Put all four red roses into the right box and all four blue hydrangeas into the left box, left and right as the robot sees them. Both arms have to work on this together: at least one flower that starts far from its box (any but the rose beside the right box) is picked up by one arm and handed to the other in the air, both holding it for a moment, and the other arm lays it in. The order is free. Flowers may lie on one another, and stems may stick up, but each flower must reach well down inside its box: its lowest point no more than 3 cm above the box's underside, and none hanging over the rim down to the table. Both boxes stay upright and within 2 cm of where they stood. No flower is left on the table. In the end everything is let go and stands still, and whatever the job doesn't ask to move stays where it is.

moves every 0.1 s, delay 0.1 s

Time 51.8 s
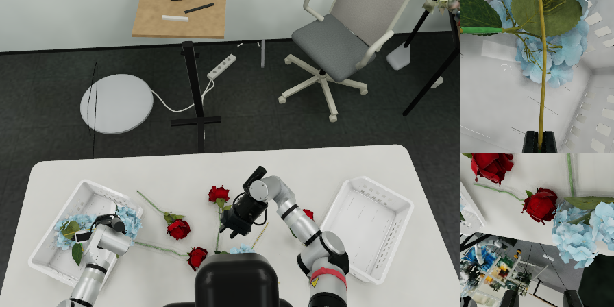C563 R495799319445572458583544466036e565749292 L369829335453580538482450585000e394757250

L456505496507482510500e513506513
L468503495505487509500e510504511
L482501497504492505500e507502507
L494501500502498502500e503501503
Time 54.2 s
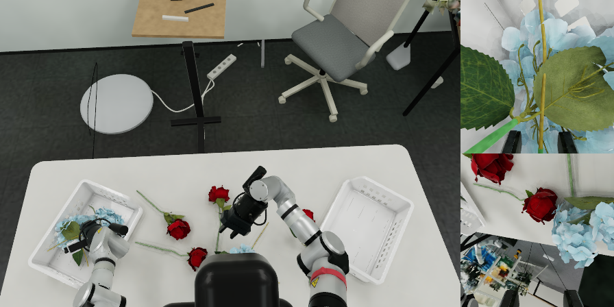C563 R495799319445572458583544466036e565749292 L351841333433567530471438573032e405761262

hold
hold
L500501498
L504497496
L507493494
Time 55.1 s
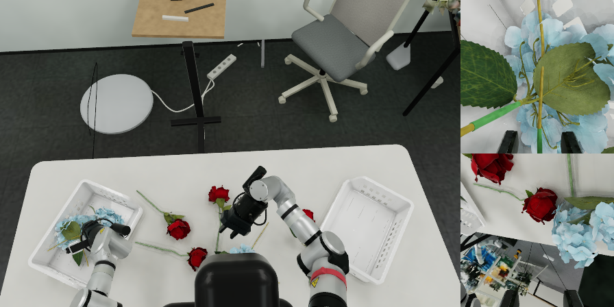C563 R495799319445572458583544466036e565749292 L354837332433567531471438573035e402761257

L502492497
L500492497
L499488498
L498485499
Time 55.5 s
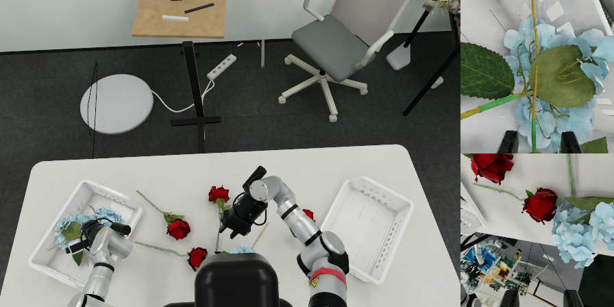C563 R495799319445572458583544466036e565749292 L356833331433568531471438573035e400761254

L498489499
L499489498
L499487498
L498485499
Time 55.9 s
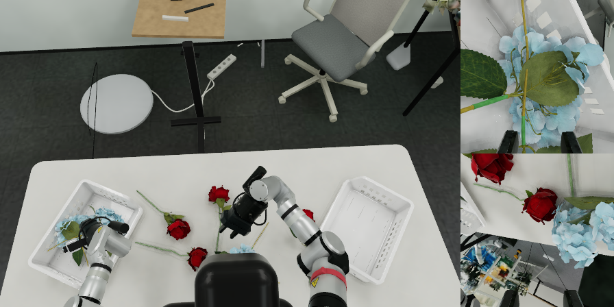C563 R495799319445572458583544466036e565749292 L356827331433568531471438573035e397759252

L498489499
L498489499
L499487498
L499490499
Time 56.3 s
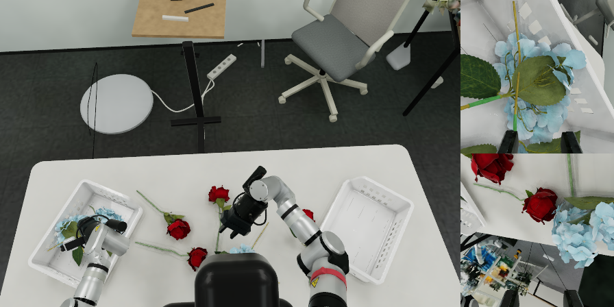C563 R495799319445572458583544466036e565749292 L356823331433568531471438573035e395758251

L499496499
L499500498
L498500498
hold
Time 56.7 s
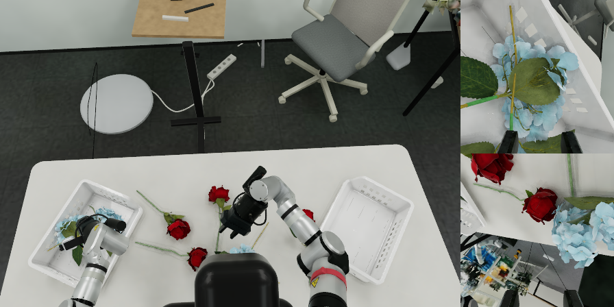C563 R495799319445572458583544466036e565749292 L356821331433567531471438573035e394757250

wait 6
R505508501502503498500e505504496
R518528504505509493500e514511486
R535550506508515487500e524518475
R547559504511518484500e531521466
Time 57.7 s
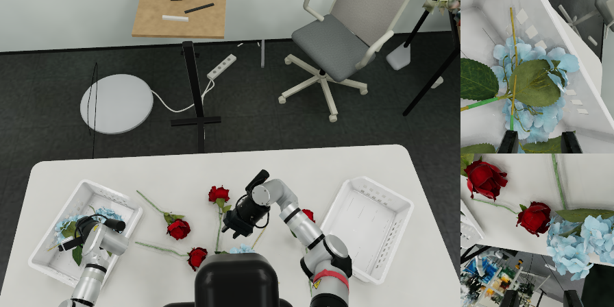C563 R502809322448580470583539459036e571752287 L355821331433567530471438573035e394757250

R549553501512518485500e532519462
R543541498511515488500e527514465
R528524497507509493500e518508476
R512509497503503498500e508503489
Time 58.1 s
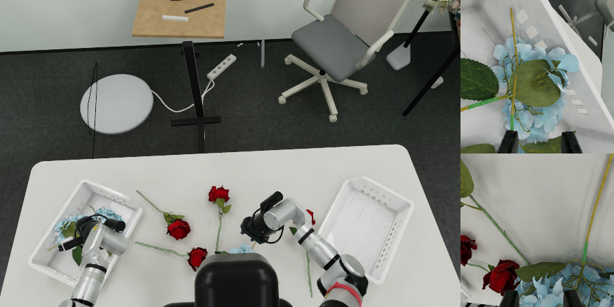C563 R518826323459591494579532448036e580758276 L355821331433567530471438573035e394757250

R503502500
hold
hold
hold
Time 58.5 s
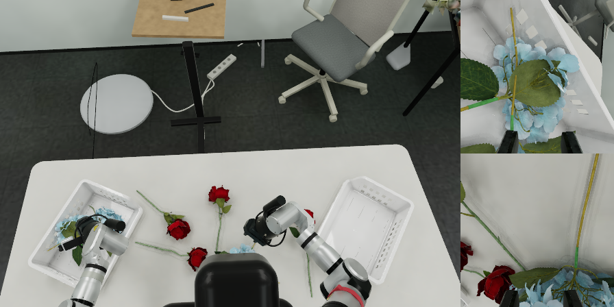C563 R519826323459591495578533447036e582759274 L355821331433567530471438573035e394757250

R502504500501501499500e500502497
R506513499504504497500e502506489
R509522495508507496500e504511478
R511528491510508495500e505515469
R512528488511509496500e504516463
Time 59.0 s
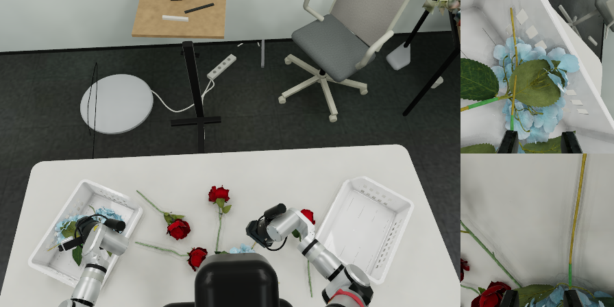C563 R523834323465593510576535445036e584762266 L355821331433567530471438573035e394757250

R510522487512509497500e504514460
R509516486511507498500e503511462
R506510488509505499500e502507469
R503505492506504500500e501504480
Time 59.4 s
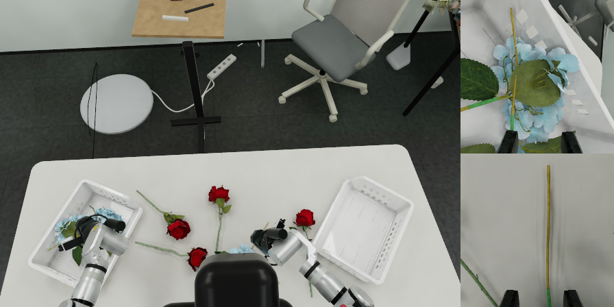C563 R527840320469591528572541444036e586766255 L355821331433567530471438573035e394757250

R500501495e500502491
R498500498
hold
hold
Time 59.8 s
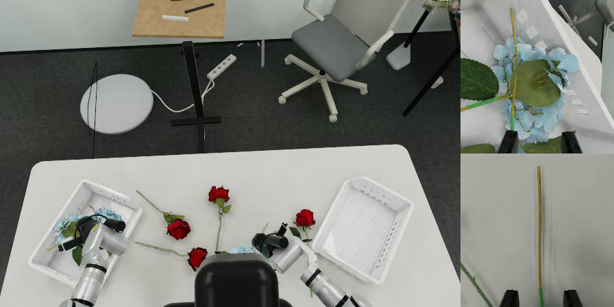C563 R528841319470590532570543444036e586767250 L355821331433567530471438573035e394757250

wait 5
R499505502
R497511504
R496513505
R495512505
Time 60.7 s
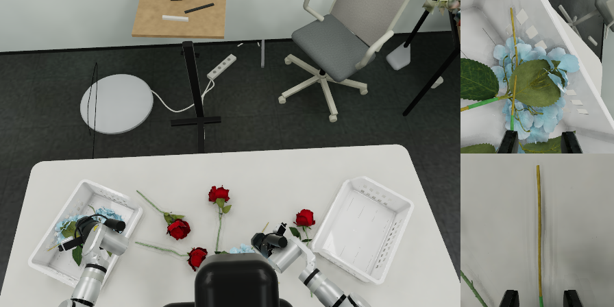C563 R527844320470590532570544443036e584768251 L355821331433567530471438573035e394757250

R495512505
R495513504
R496510503
R496506502
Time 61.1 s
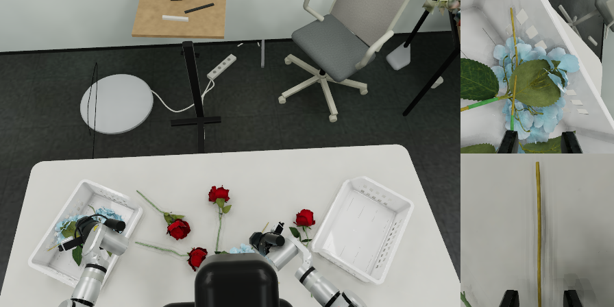C563 R526849322470590532570543443036e581769253 L355821331433567530471438573035e394757250

R497504501
R498503500
R499501500499499500465
R498500500499499500465
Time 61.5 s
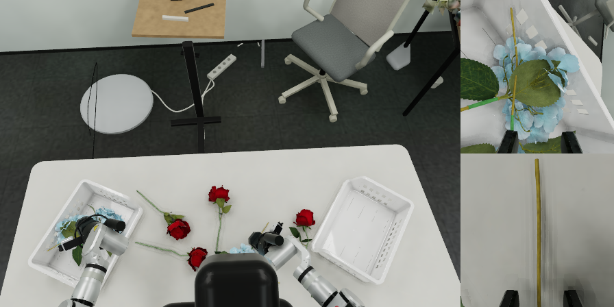C563 R525850322470590531570543443022e580770254 L355821331433567530471438573035e394757250

R499500500500499500479
hold
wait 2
R500495499
R501489499
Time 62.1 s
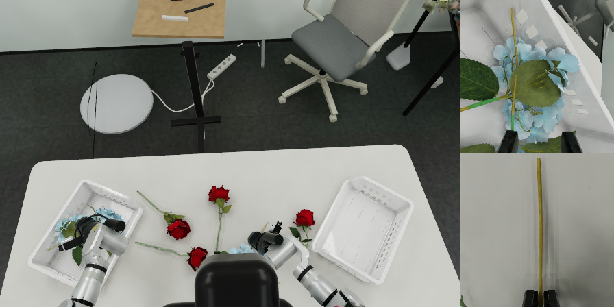C563 R525850322469590531571543444003e580769254 L355821331433567530471438573035e394757250

R501485500
R502488501
R502488501
R502487500
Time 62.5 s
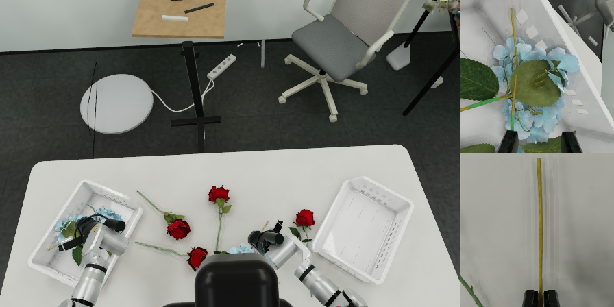C563 R525844322469590531571543444003e582768254 L355821331433567530471438573035e394757250

R501485501
R501488501
R501488501
R501486500
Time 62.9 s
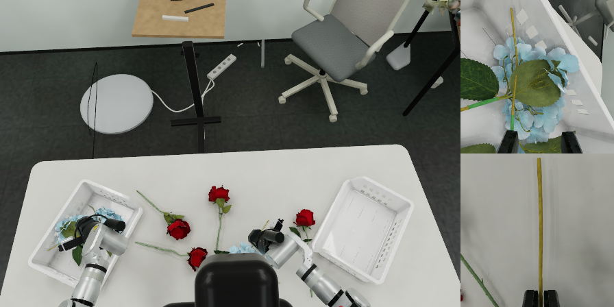C563 R525840322469590531571543444003e584768254 L355821331433567530471438573035e394757250

R501484501
R501488501
R502488501
R501486500
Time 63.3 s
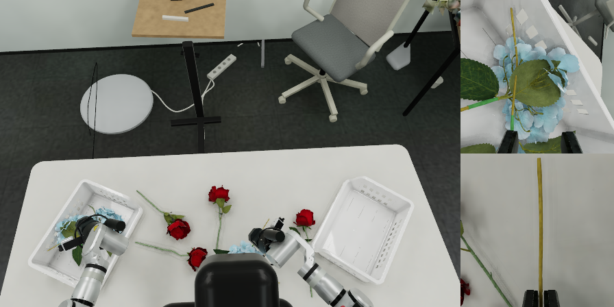C563 R525834322469590531571543444003e585766254 L355821331433567530471438573035e394757250

R501484501
R501488501
R501494501
R501498501
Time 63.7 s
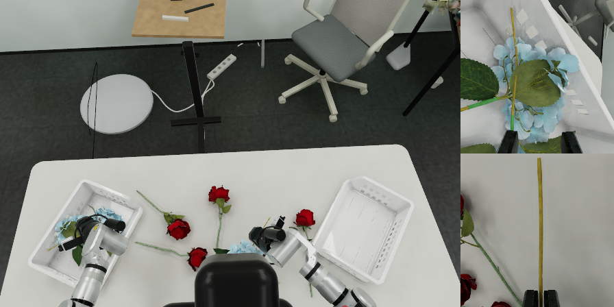C563 R525830322469590531571543444003e587766254 L355821331433567530470438573035e394757250

hold
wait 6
R475484506508489501498e497500507
R421448512527465503498e491499521
R381417504541449505498e485497532
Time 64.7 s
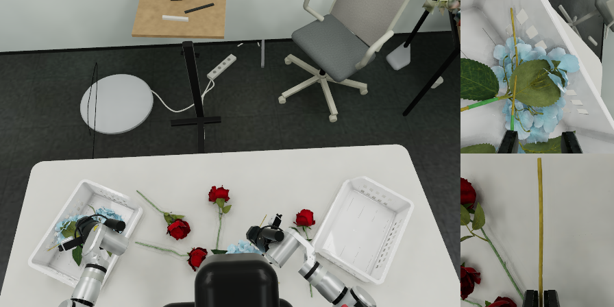C563 R512821324460584538580552469003e585765257 L355821331433567530470438573035e394757250

R399425490535458506498e486497528
R454464491516481503498e494498513
R491493497503496500498
hold
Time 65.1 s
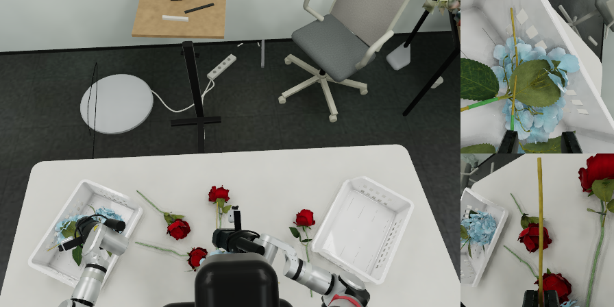C563 R487802321441568543579559516003e582764265 L355821331433567530470438573035e394757250

hold
hold
L503501501500499498500e500499502
L511502503501496494500e500498505
L521502506502493488500e500496510
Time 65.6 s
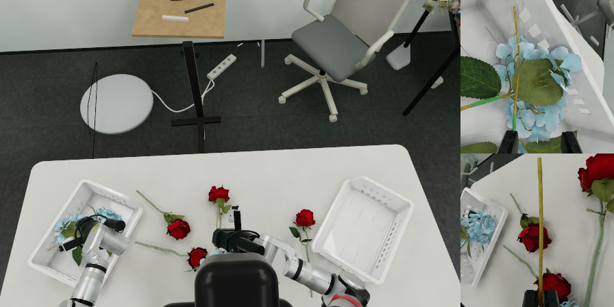C563 R487802321441568543579559516003e582764265 L356822330434569529467439572035e394757251

L531501509502491483500e499494513
L539499510502490480500e499491516
L547497510501489479500e499490518
L552494508499489478500e500489520
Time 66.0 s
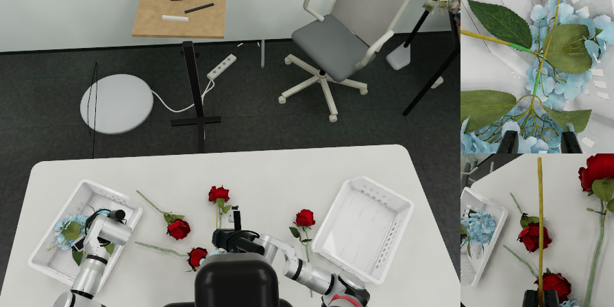C563 R487802321441568543579559516003e582765265 L373823333453586521439451562035e394753257

L555490506497490478500e500488519
L553486503496491479500e500487518
L549484500495492482500e500488516
L541484498494494485500e501490514
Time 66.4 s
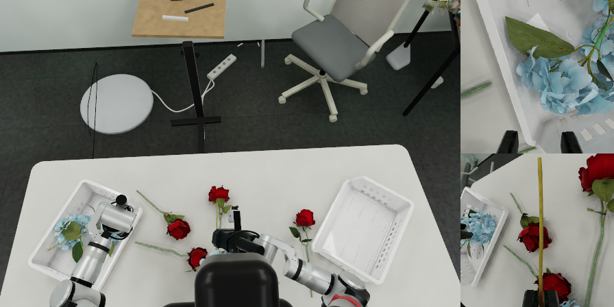C563 R487802321441568543579559516003e582765265 L393820334477597513420474554035e393750263

L531487499495496489500e501492511
L518491500498498494500e500495506
L506496500e500498502
hold
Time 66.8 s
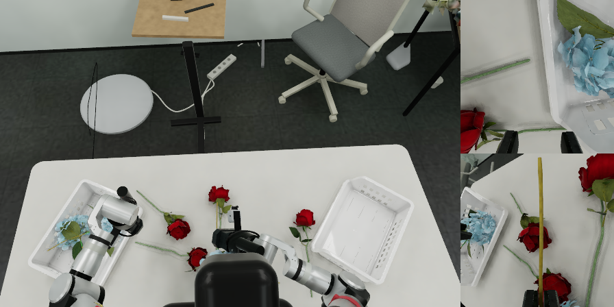C563 R487802321441568543579559516003e582765265 L404815334491599507415488551035e393747267

hold
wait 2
L509501501499498497500e504501504
L532502503495495490500e513503513
L563501507491493480500e525504524
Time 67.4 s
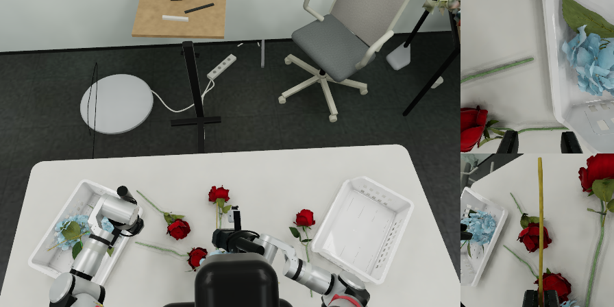C563 R487802321441568543579559516003e582765265 L407816334494600505413493549035e395747268

L591494510488491473500e535503532
L609482509485491470500e543499536
L617468506483493469500e548494536
L613458502483495471500e549490533
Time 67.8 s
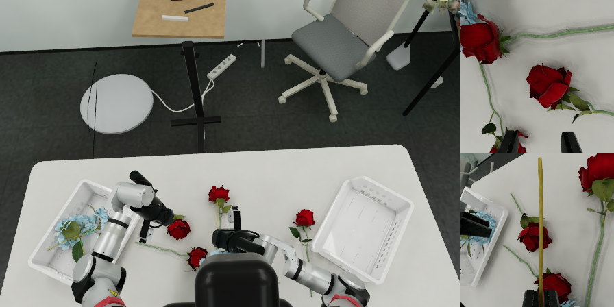C563 R487802321441568543579559516003e582765265 L450810337540591486415542532035e411747282

L599454499484498475500e546487527
L576459497487500481500e538487521
L546473497492500489500e524491512
L518489499497500497500e510496504
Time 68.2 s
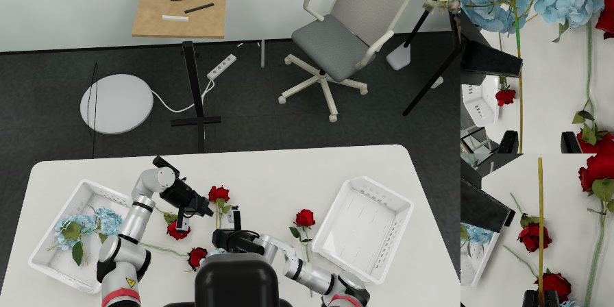C563 R487802321441568543579559516003e582765265 L482794338564571472431570519035e424743291

L504498500
hold
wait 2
L504503499
L506506497
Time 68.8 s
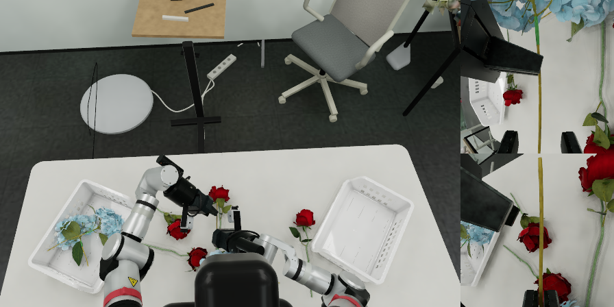C563 R487802321441568543579559516003e582765265 L483793338564571472431570519035e426743292

L506508497
L505508497
L505507497
L504506497
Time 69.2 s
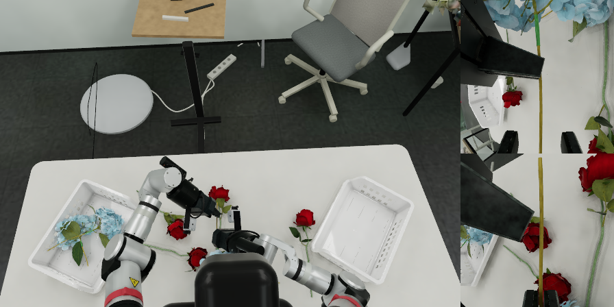C563 R487802321441568543579559516003e582765265 L485796337564571472431570519035e427744292

L504505498
L504505499
L503505498
L503504498
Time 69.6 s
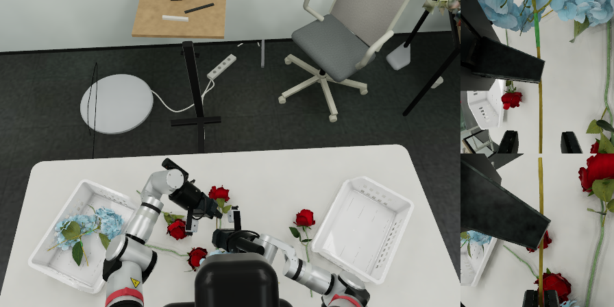C563 R487802321441568543579559516003e582765265 L487798336564571472431570519035e428745291

L503504499
L503504499
L502504499
L503504498
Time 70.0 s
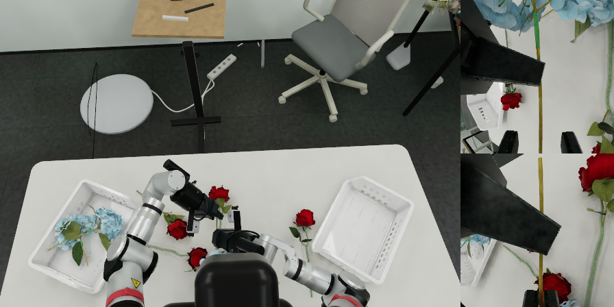C563 R487802321441568543579559516003e582765265 L488799335564571472431570519035e429745291

L503504498
L503504499e497499500
L503504499e497498500
L500503500
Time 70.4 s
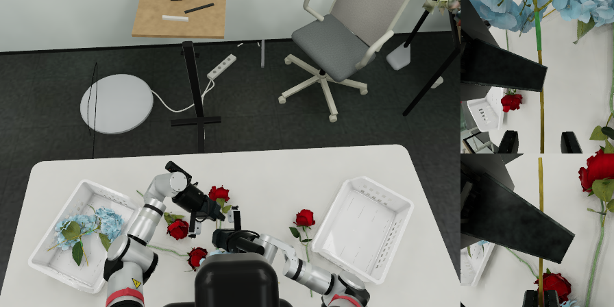C563 R487802321441568543579559516003e582765265 L489800334564571472431570519035e429745291

L501503500
L502503500
L502502499
L501501499501500500464
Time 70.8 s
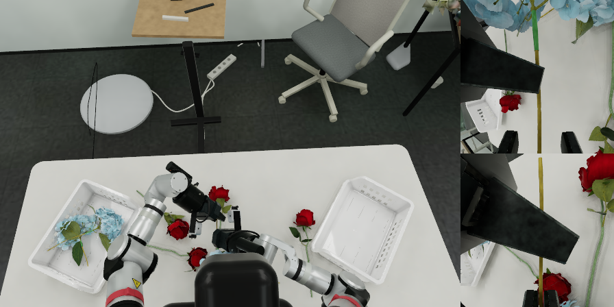C563 R487802321441568543579559516003e582765265 L490801334564571472431570519035e429745291

L500501500501500500464
L499502501500500500479
hold
hold
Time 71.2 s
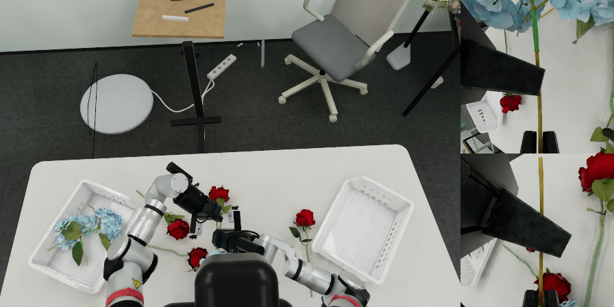C563 R487802321441568543579559516003e582765265 L490801334564571472431570519003e429746291

hold
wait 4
R500500500500500500534
R500500500500500500534
R500501500500500500524
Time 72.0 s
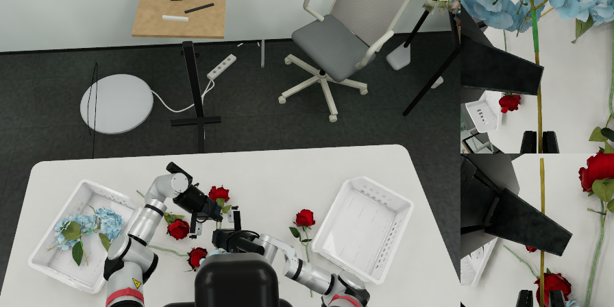C563 R487802321441568543579559516021e582765265 L490802334564571472431570519003e429745291

R500501500500500500506
hold
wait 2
R504497497
R508492495
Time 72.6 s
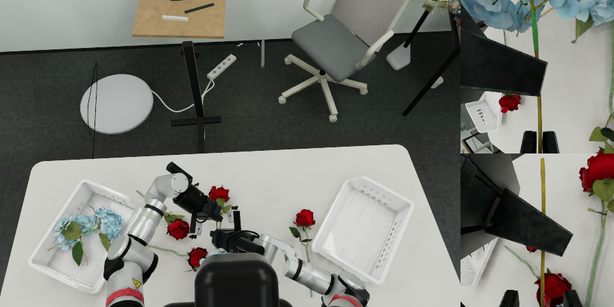C563 R487802320440568543579559517036e582764264 L490801334564571472431570519003e429745291

R511490494
R510492495
R509492495
R510491494
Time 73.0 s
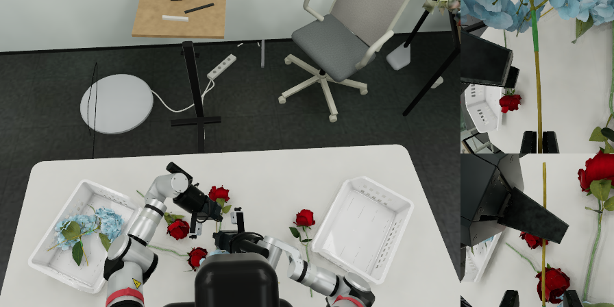C563 R490798318440568543579559517036e585763263 L490801334564571472431570519003e429745291

R511490494
R510492495
R506496498
R503499499
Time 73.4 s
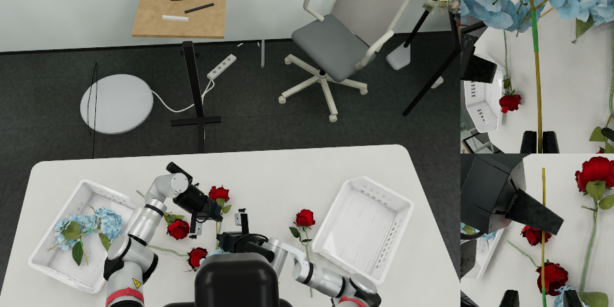C563 R493795316440568543579559517036e589761262 L490801334564571472431570519003e429745291

hold
hold
hold
hold
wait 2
